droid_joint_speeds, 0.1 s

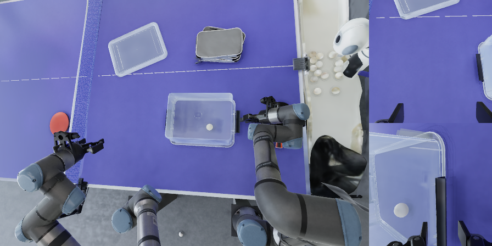R joints -95 -114 -113 -46 135 -5, 534 -294 817, 2 71 -70, -2 -70 -71, 42. L joints -45 -54 -111 -85 71 42, 377 370 1157, 47 0 -88, -1 -100 0, 88. Camera 306 -200 1943, 18 21 -96, 4 -98 -20

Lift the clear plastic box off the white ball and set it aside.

[0.08, -0.08, -0.07, 0.24, 0.00, 0.12, 0.66, 0.00, 0.00, 0.00, 0.00, 0.00, 0.00, 0.00]
